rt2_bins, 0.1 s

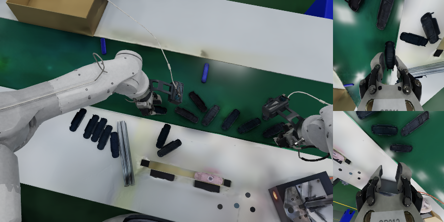R 480 -301 101, 18 18 -97, 71 -71 1, 37. L 501 110 56, 4 -26 -96, -99 -14 0, 27. Camera 135 -21 975, 37 9 -92, 23 -97 0

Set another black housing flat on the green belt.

0 128 128 128 128 128 128 181 135 127 123 128 128 141 231
